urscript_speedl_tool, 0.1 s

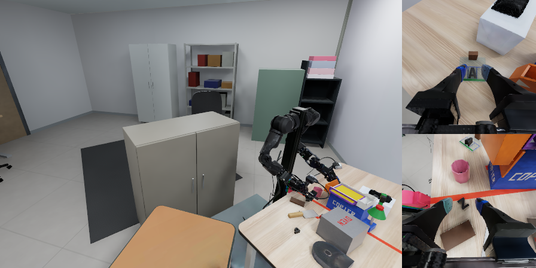R 666 784 932, 70 61 37, 44 4 -90, 47. L 914 778 1040, 77 57 -30, -35 -1 -94, 31. Camera 843, 0 39 92, 100 0 0

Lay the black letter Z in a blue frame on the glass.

speedl(in_tool([-0.003, 0.009, -0.003, 0.50, 0.07, -0.46]), a=5) # right
rq_move(125) # right
speedl(in_tool([0.000, 0.000, 0.000, 0.00, 0.00, 0.00]), a=5) # left
rq_move(170) # left
